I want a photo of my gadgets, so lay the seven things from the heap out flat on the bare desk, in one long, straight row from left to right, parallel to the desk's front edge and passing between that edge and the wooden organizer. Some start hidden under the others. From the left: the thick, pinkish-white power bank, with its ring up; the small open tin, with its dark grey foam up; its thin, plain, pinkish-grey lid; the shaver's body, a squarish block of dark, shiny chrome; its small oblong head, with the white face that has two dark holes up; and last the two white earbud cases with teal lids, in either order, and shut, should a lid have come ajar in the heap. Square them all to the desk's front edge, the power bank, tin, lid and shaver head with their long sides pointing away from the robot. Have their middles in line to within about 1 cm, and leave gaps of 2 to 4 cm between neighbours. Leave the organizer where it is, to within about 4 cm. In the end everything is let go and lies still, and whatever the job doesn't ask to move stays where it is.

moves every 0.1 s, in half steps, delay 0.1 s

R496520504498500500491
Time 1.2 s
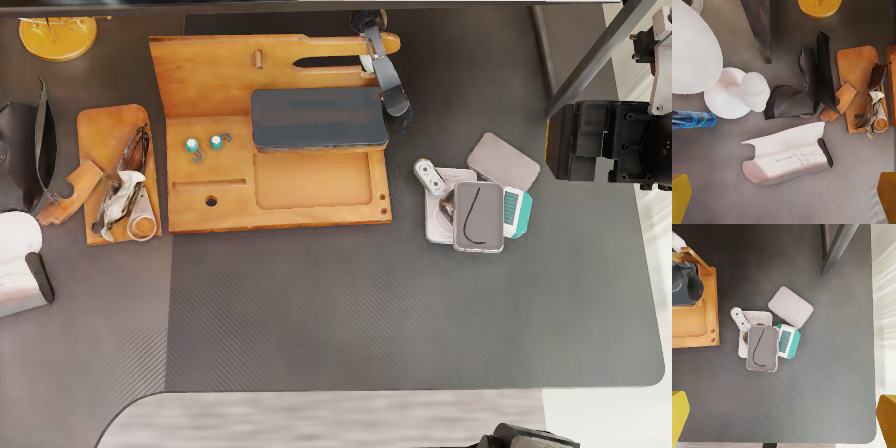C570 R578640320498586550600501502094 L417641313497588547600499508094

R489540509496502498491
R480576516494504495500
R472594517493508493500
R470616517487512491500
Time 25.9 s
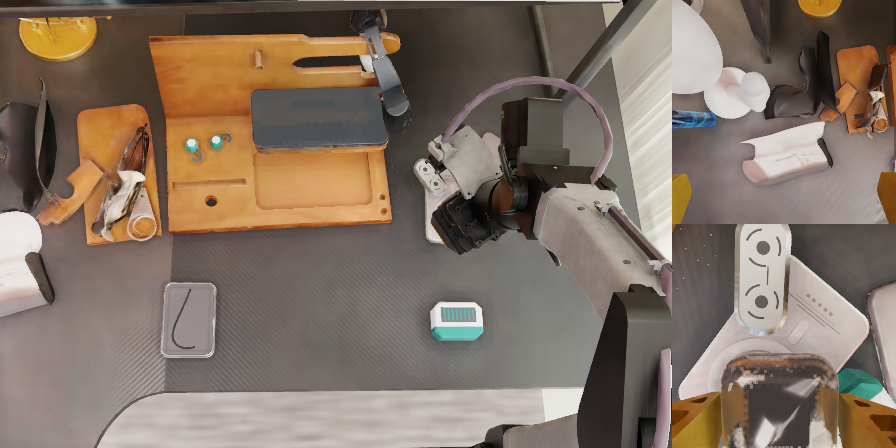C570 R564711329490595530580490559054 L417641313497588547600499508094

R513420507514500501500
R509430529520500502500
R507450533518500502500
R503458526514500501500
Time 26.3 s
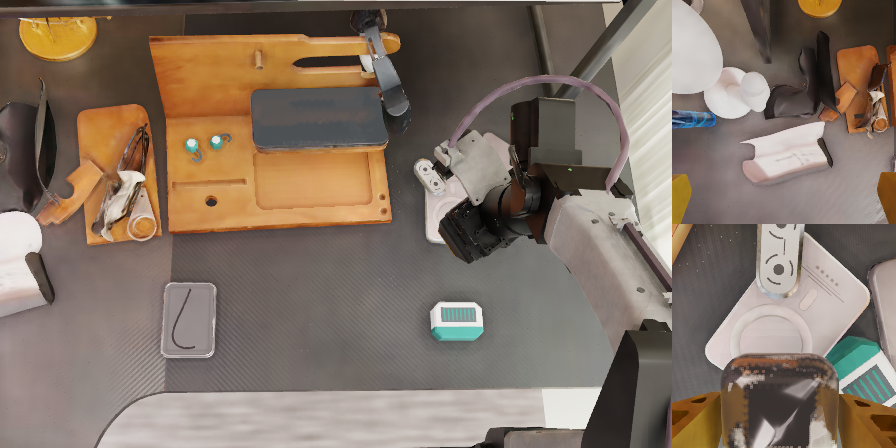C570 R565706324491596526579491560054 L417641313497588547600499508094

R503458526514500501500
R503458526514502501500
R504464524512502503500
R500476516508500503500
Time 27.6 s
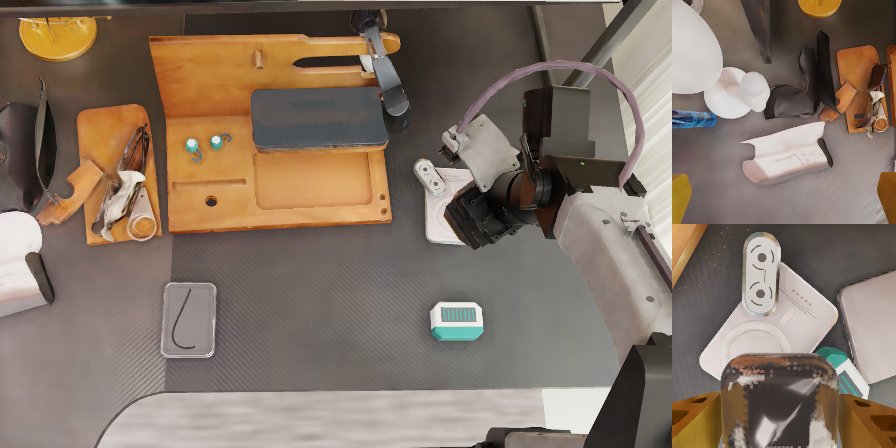C570 R566701328489594532579489560054 L417641313497588547600499508094

R446500438498524504500
R425516406491536507500
R409526382487556511500
R408526380489572513500
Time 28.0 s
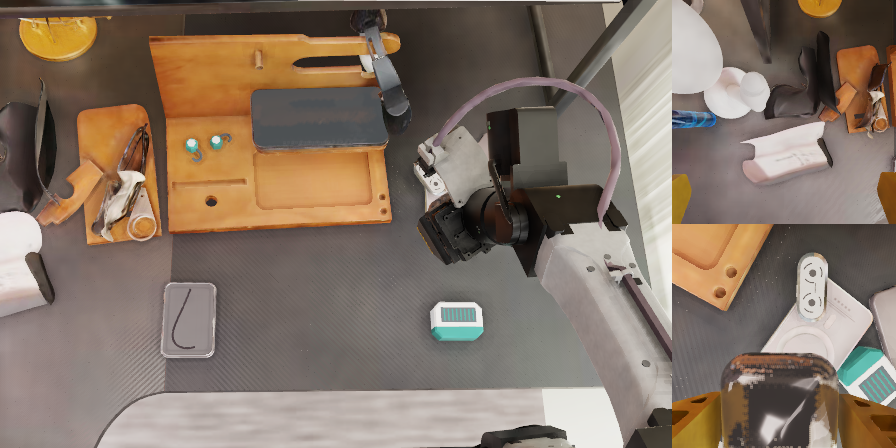C570 R554697320488593536583490555054 L417641313497588547600499508094

R405524386491584513500
R410524396493592513500
R426540420497586510500
R440552440499580506500
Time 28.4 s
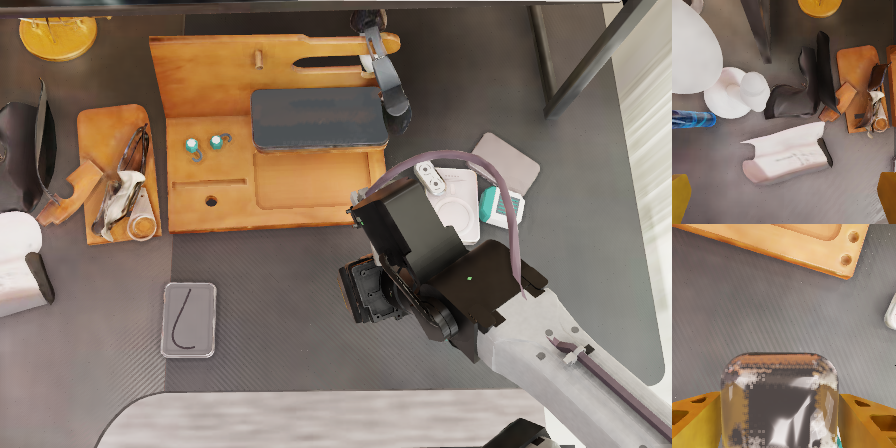C570 R533696301488593534594500533054 L417641313497588547600499508094

R469578465502562500500
R490592483504546496500
R515590489503532492500
R529586489499520486500
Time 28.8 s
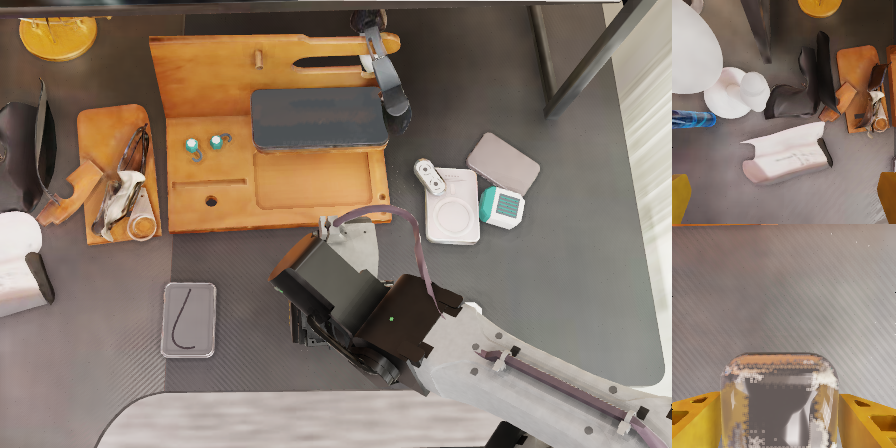C570 R522704296490593536599507509054 L417641313497588547600499508094

R531566491499512486500
R529554491501508486500
R529542491501506486500
R527536491501504486500
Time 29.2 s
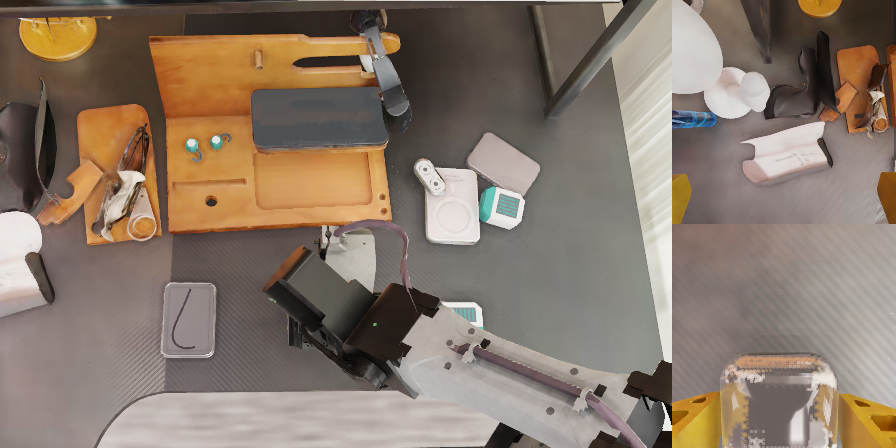C570 R523711296492593536600507504054 L417641313497588547600499508094

R527532491501504486500
R527530491501504486500
R527530491501502486500
R527530491499502486500
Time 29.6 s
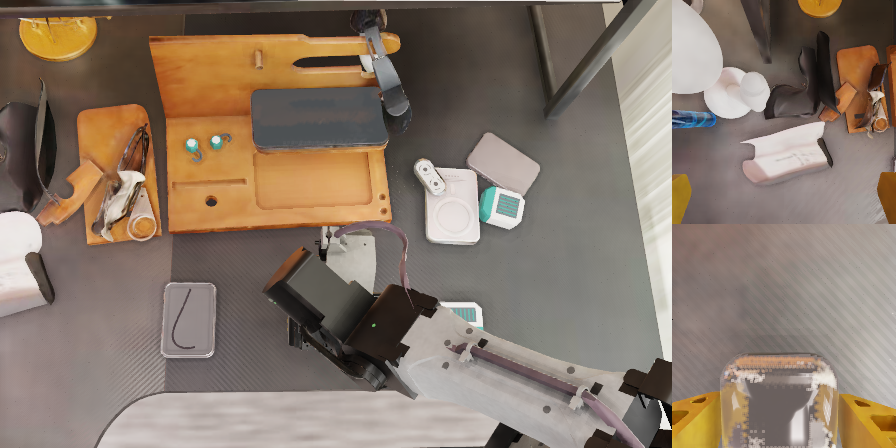C570 R523712296493593537600506503054 L417641313497588547600499508094

R523524492499502488500
R512510497501502494500
R506504499
hold
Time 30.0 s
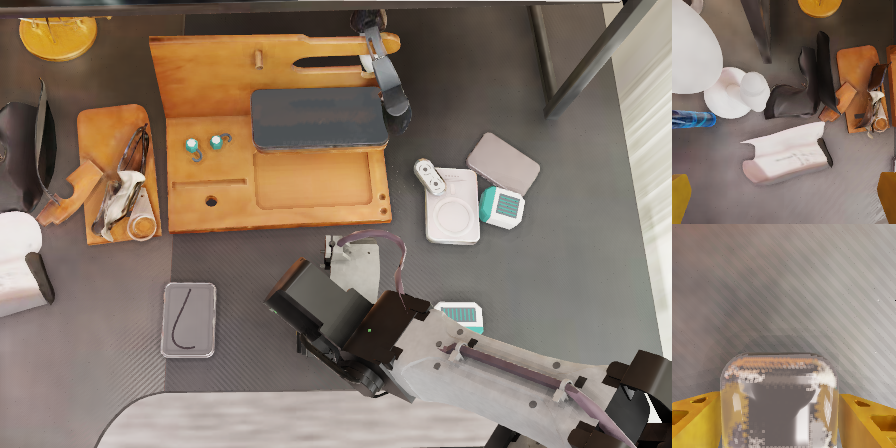C570 R526715295498593536600501502054 L417641313497588547600499508094

hold
hold
hold
R498496500500500500515
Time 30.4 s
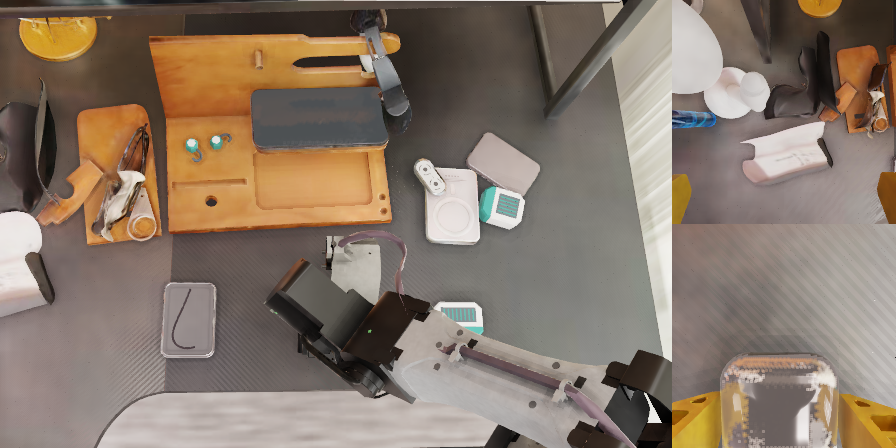C570 R526715295499593537600501502054 L417641313497588547600499508094

R498490500500500500515
R487468511500500500509
R476446522
R480418522503500506495
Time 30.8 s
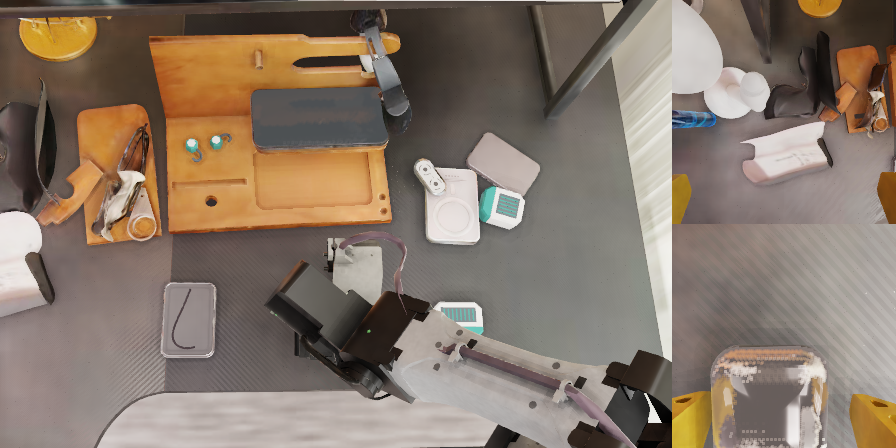C570 R527714294501594535600498502068 L417641313497588547600499508094

R495404514505500509495
R523410534513490507490
R531414572521480510490
R549432610531464507490
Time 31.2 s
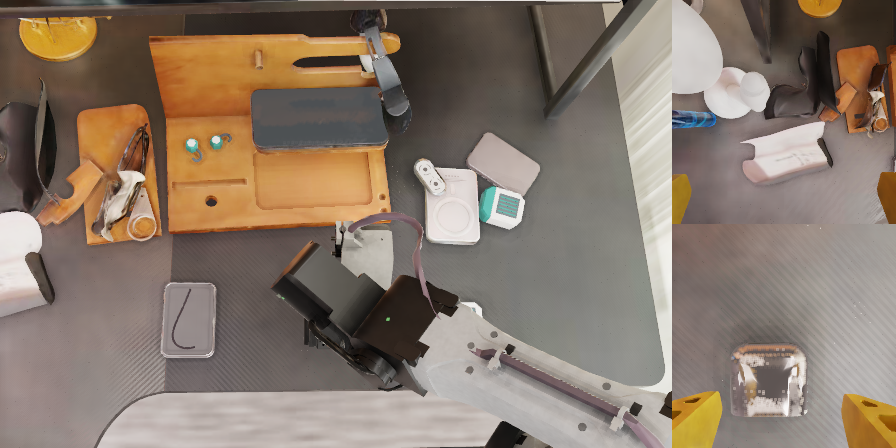C570 R529703297500593538600499502057 L417641313497588547600499508094

R557446628540446506493
R572466624542430500500
R577488608539420494500
R564504599534416497500
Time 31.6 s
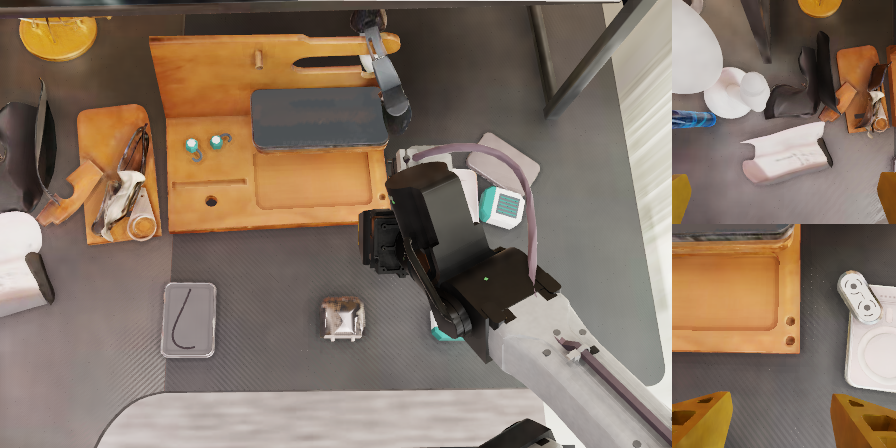C570 R542694322488579560599505514049 L417641313497588547600499508094

R549512595532414501500
R521544567522424504500
R501556546517434508500
R484550522513450507500
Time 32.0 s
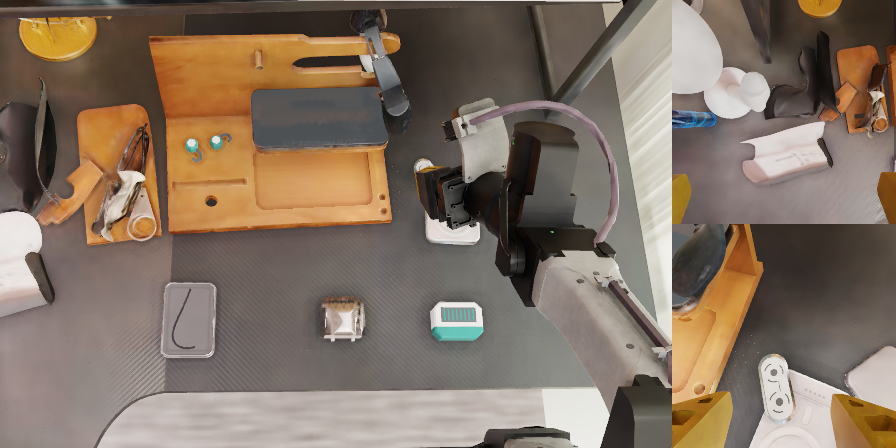C570 R556698340472569567592499540049 L417641313497588547600499508094

R480550502505466507500
R479528492501478506500
R487512491499486506500
R490500495501488506500
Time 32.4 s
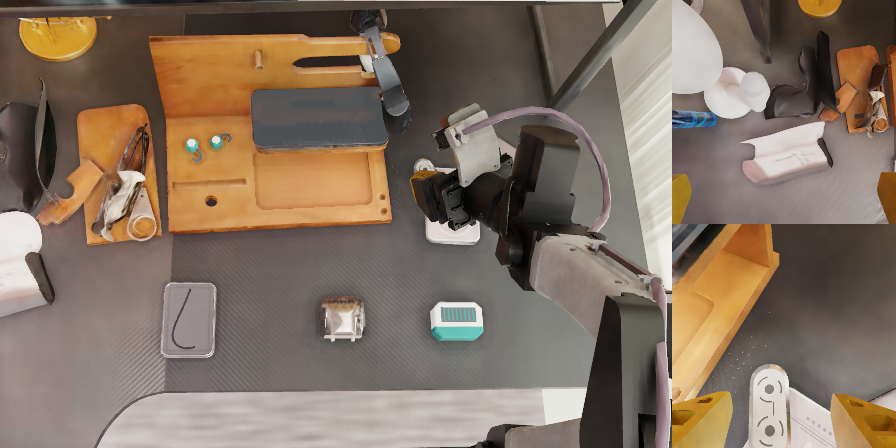C570 R554706342462567564585499552049 L417641313497588547600499508094

R492498495502490504500
R494498495502492504500
R494498495502492504500
R494500495502494504500
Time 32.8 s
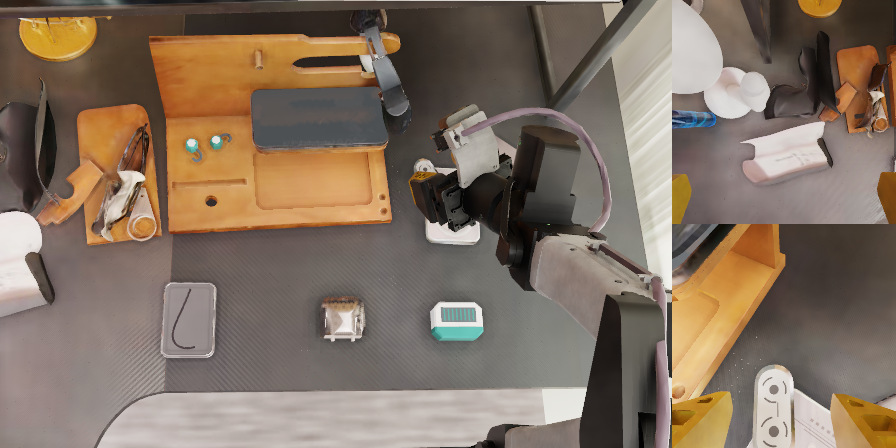C570 R554706341460566564584499554049 L417641313497588547600499508094

R496500498
R496502498
hold
hold
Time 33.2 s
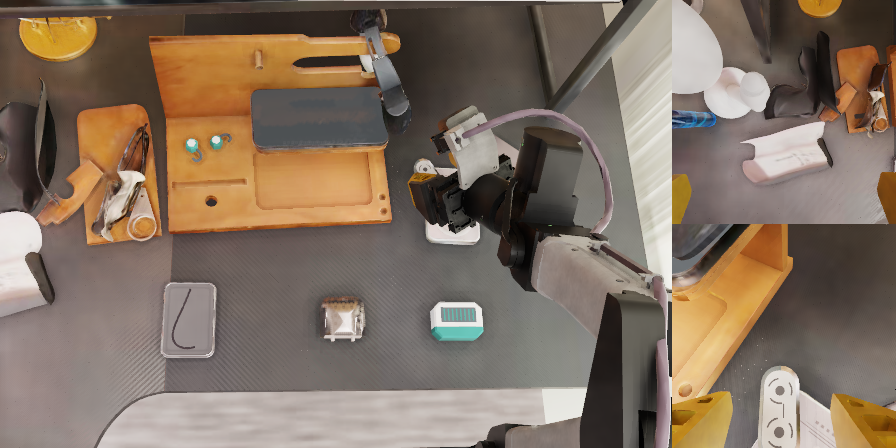C570 R553705341457565563583500556049 L417641313497588547600499508094

hold
hold
R502514496500502496500
R503528492499502494500
R503536492497502494500
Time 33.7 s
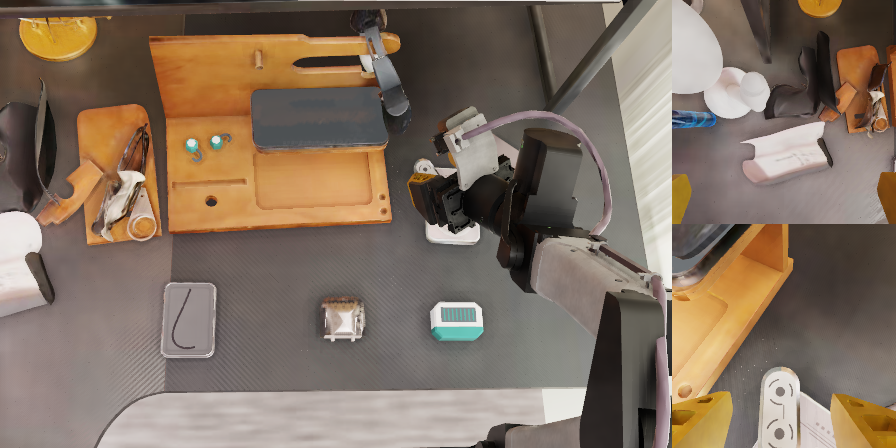C570 R553706341457564564583500556049 L417641313497588547600499508094

R502536496499502494500
R502526500
R502522498
R502514500
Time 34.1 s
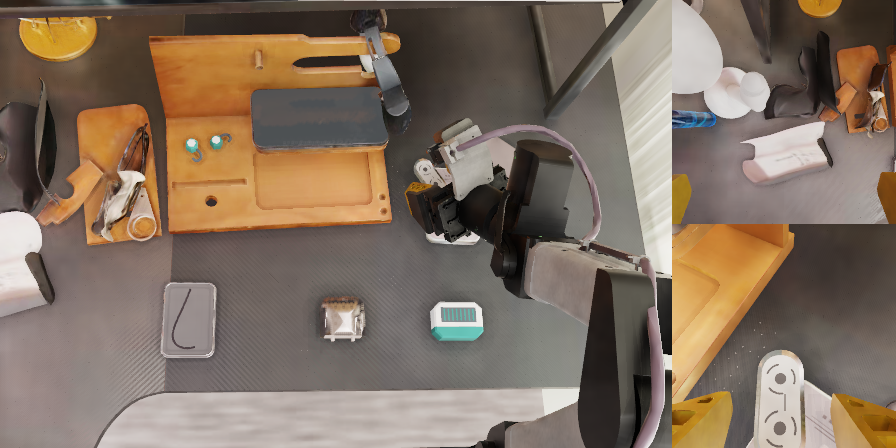C570 R554711340458565564583499556049 L417641313497588547600499508094

R502508500
hold
hold
R500500502500502496495
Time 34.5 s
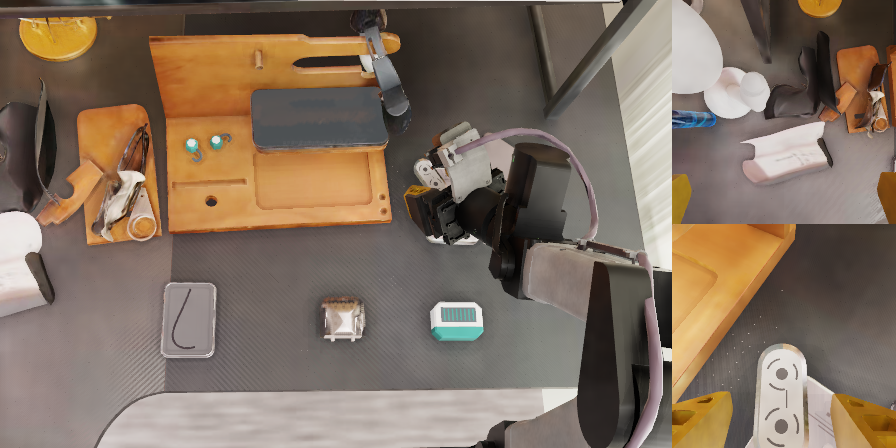C570 R554713340458565563583499556049 L417641313497588547600499508094

R500500502498502496495
R502500502500502498490
R500498502500500498490
R498498502500500500490
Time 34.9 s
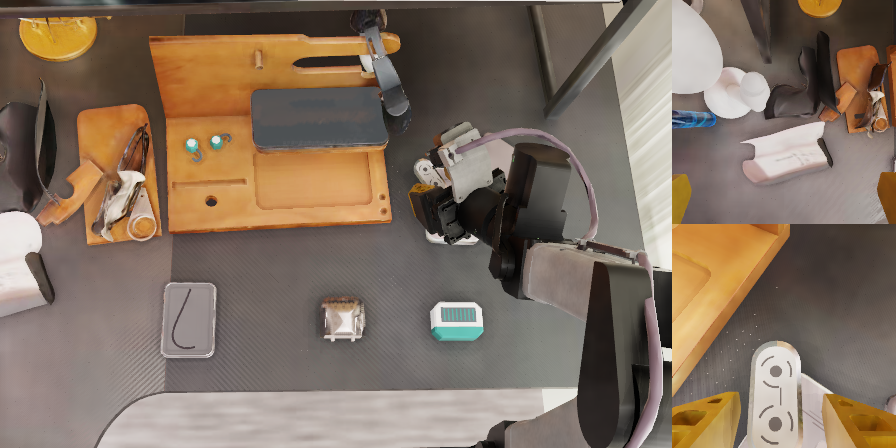C570 R554713340460566564584498555038 L417641313497588547600499508094

R498498502500500500490
R498498502500500500490
R498498500500498500490
R498498500500498500490
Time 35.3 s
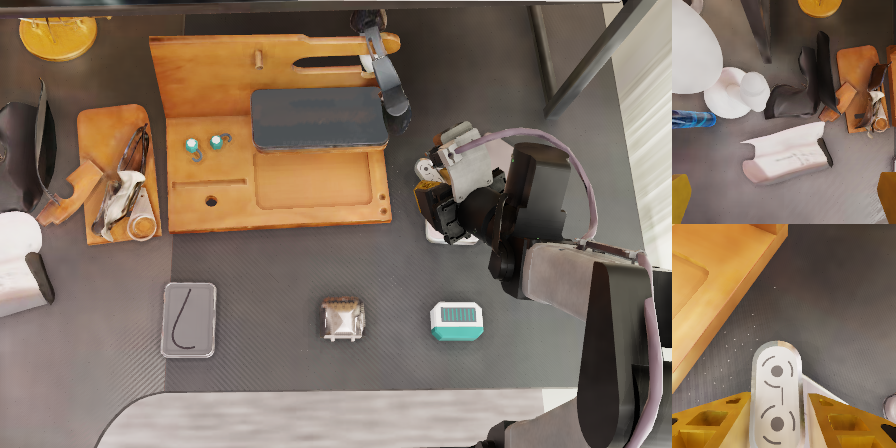C570 R554713340461566564584497554023 L417641313497588547600499508094

R500498500500500500490
R500498502500500500495
R500498502500500500495
R503476512500500500495
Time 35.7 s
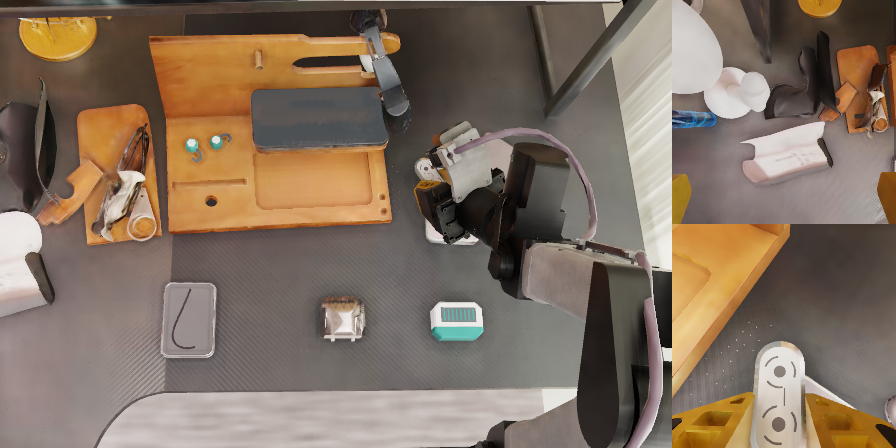C570 R554713340460566564584497555021 L417641313497588547600499508094

R508456523500500500505
R503436512
R498418504510500501500
R499424510516500500500
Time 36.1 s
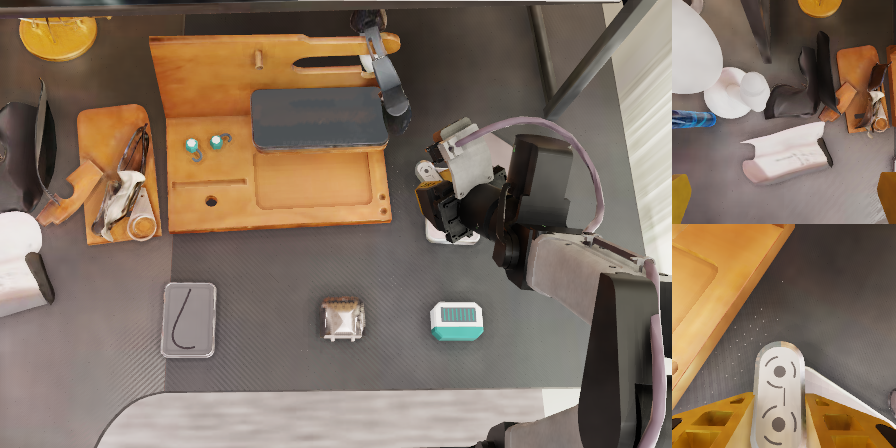C570 R554711338460570559584502555021 L417641313497588547600499508094

R500444520516500500500
R500468520510500501500
R500476516508500501500
R500474518510500501500
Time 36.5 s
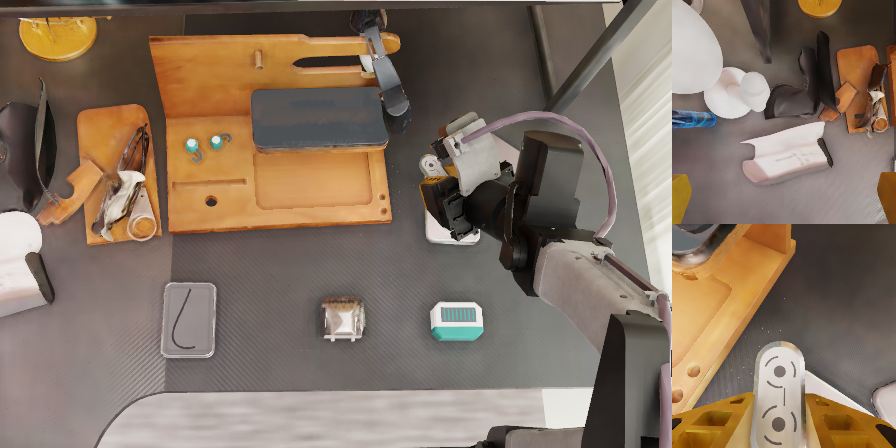C570 R554705338460569561584500555021 L417641313497588547600499508094

R500474518510500501500
R500476516508500501500
R501480512508500501500
R499486508
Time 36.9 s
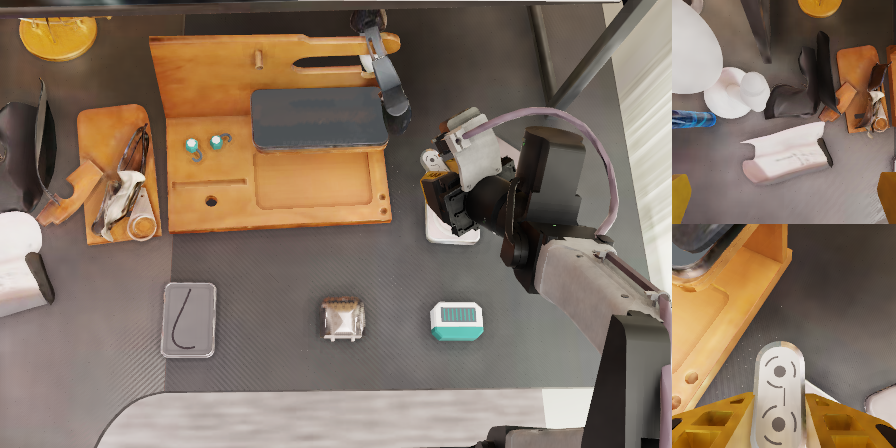C570 R554704339460568562584499555021 L417641313497588547600499508094

R500494504
hold
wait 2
R494500477498506500500
R491500455498510500500
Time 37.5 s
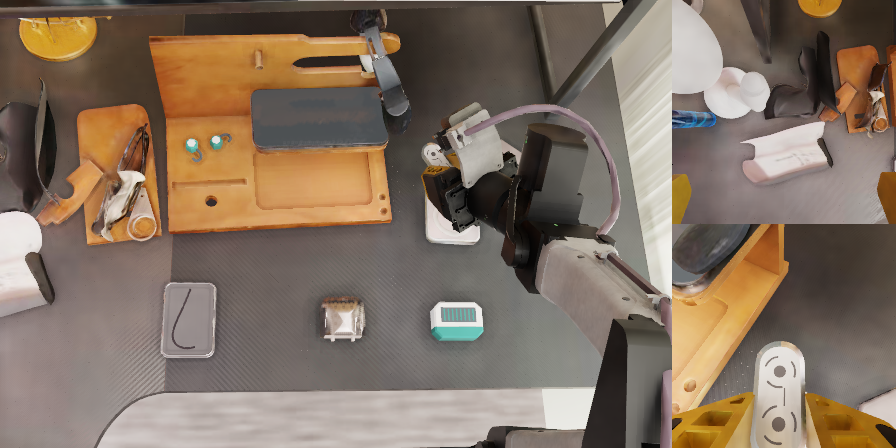C570 R554702340460566564583497555021 L417641313497588547600499508094

R481504412492528501500
R479522375486544501500
R481530351480564502500
R492532346478582502500
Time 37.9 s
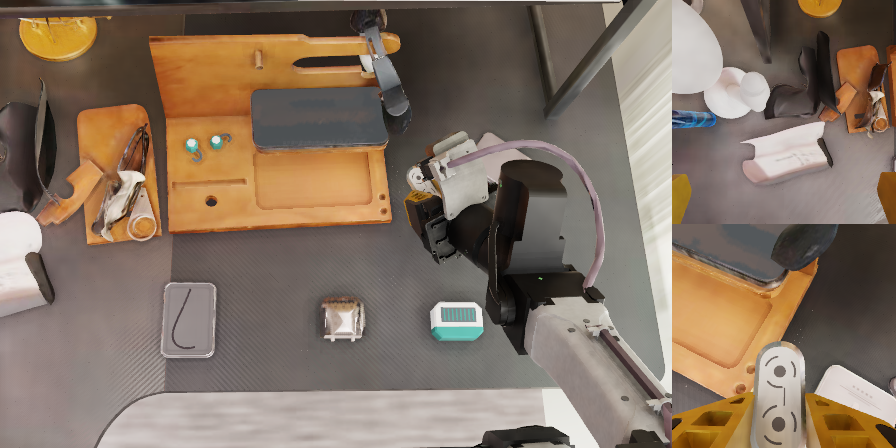C570 R546698327464564567587497549021 L417641313497588547600499508094

R507540356482588502500
R523544374490592501500
R539562414496582500500
R545568450506568501500
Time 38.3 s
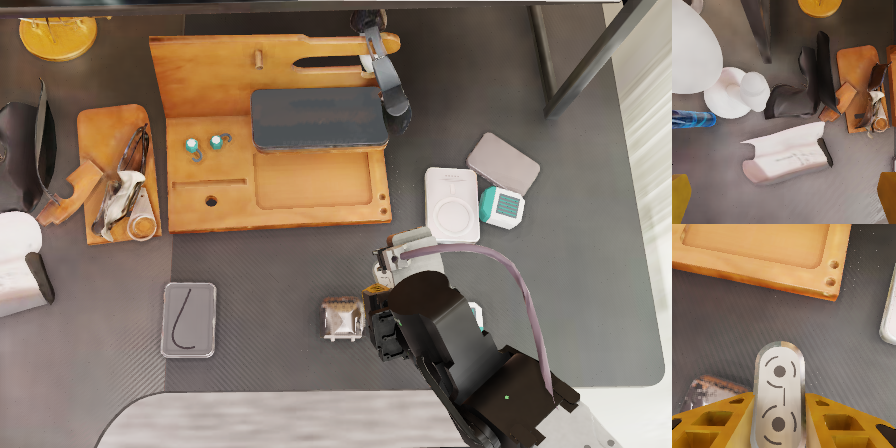C570 R537701300478573565596503529021 L417641313497588547600499508094

R552572481508552497500
R549570495507536495500
R544556500507524491500
R543548496503516486500
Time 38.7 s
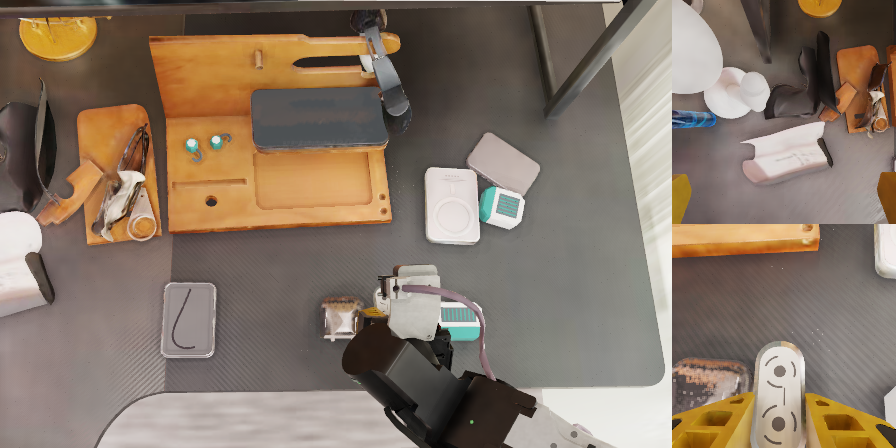C570 R538710296488571570599508509021 L417641313497588547600499508094

R539536494502510484500
R537528494500508484500
R537526490500506484500
R535526490500506484500
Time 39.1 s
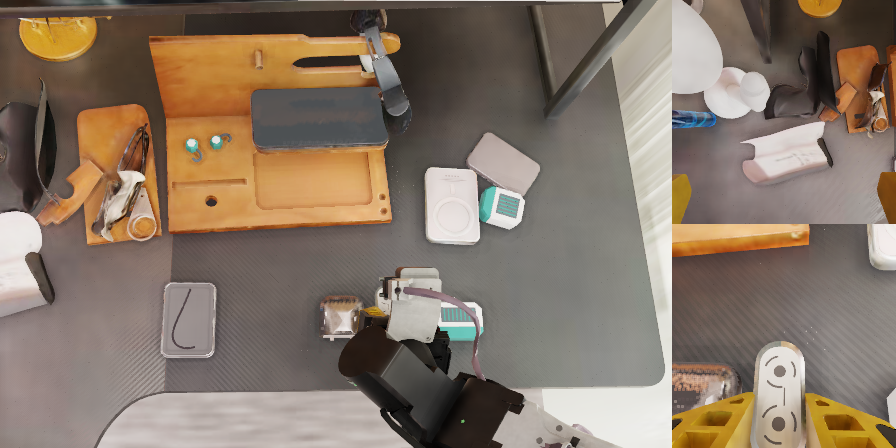C570 R539712297490570571599508506021 L417641313497588547600499508094

R535526490500506484500
R535526492498506484500
R529524491497504488500
R521520490497500490500
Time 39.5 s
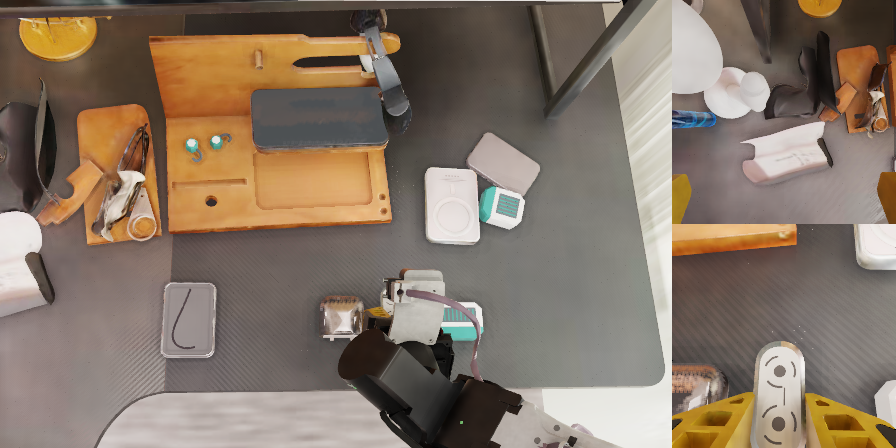C570 R541712297494569572600506503021 L417641313497588547600499508094

R515518489495500491500
R511516491495498493500
R503508494496496498500
R494496501
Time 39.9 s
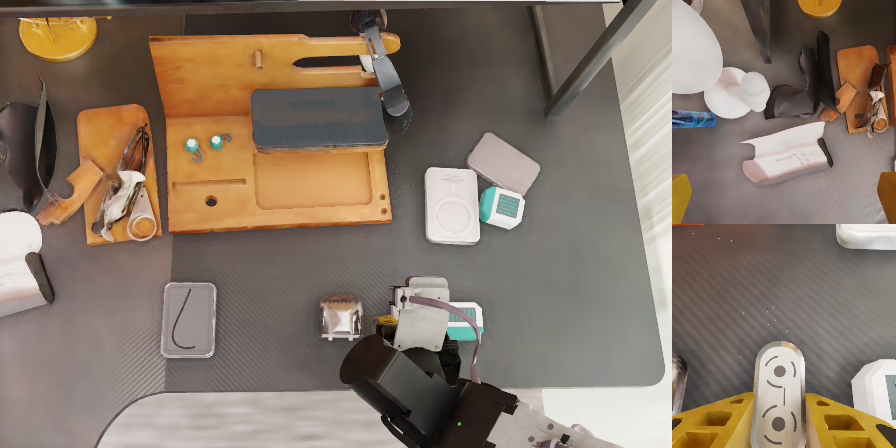C570 R544716296499571571600500502021 L417641313497588547600499508094

R494496501
R494496501
R494496501
R496496502
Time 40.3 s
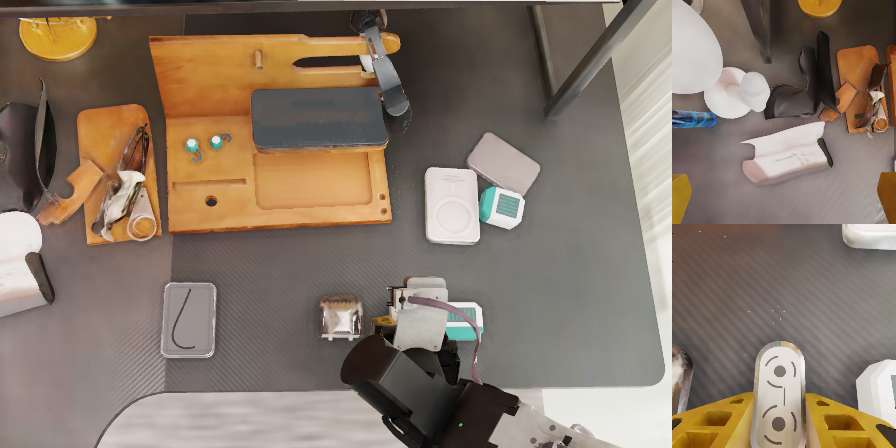C570 R544716295497571570600501504021 L417641313497588547600499508094

R498496502
R498496502
R498496502
R500496504
